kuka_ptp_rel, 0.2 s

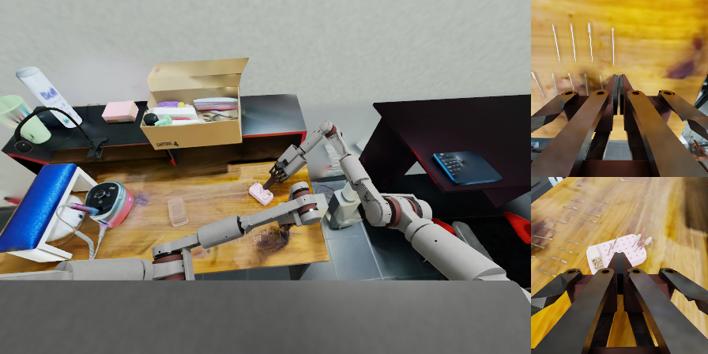R joints 148 -98 -84 -21 33 96 -113, 584 -13 43, -31 63 -71, 90 44 0, 0. L joints -108 -114 162 -76 -4 102 -82, 422 -86 19, 10 0 -99, 14 -99 1, 2. Torso joints 634. Base. Head 0 55. Camera 114 -3 774, 58 -1 -82, 0 -100 1

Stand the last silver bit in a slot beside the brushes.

L: PTP_REL {A1 2.13, A2 -0.08, A3 1.32, A4 -1.33, A5 4.90, A6 0.69, A7 0.50}
L: GRIP(0.6)
